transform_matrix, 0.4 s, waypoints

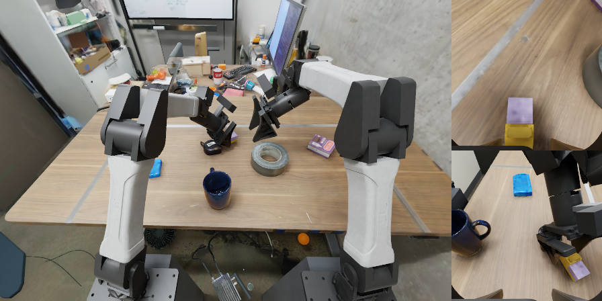R 411 -58 131, -11 82 -56, 99 11 -4, 63. L 487 48 22, 30 -63 -72, -86 -50 7, 62. Camera -61 26 545, 69 2 -73, 2 -100 -1
right matrix: -0.036 0.993 -0.114 0.411 0.563 0.114 0.818 -0.058 0.826 -0.035 -0.563 0.131; gripper: 0.063
left matrix: 0.404 -0.864 0.301 0.487 -0.599 -0.498 -0.627 0.048 0.692 0.073 -0.718 0.022; gripper: 0.062

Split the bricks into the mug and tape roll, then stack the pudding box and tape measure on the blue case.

right matrix: -0.039 0.993 -0.113 0.411 0.564 0.115 0.818 -0.059 0.825 -0.032 -0.565 0.132
left matrix: 0.387 -0.849 0.361 0.500 -0.582 -0.528 -0.619 0.044 0.716 0.030 -0.698 0.030
